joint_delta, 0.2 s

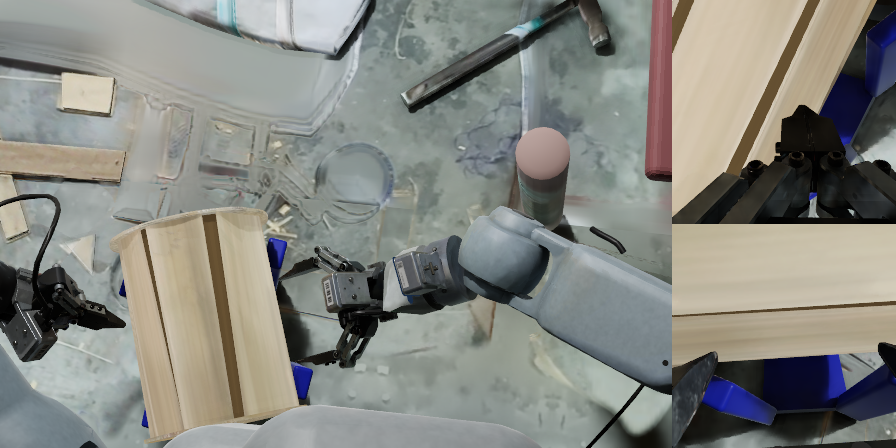R joints -30 51 -50 97 19 -4 -42, 211 101 211, -27 80 -54, 95 31 -3, 101. L joints 138 49 -7 -97 26 -30 -54, 184 298 249, -11 -74 -67, -64 57 -52, 0. Camera 106 31 1441, 18 2 -98, 10 -99 0

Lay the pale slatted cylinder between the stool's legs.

R496509499497504509499498 L511498483502492497495500
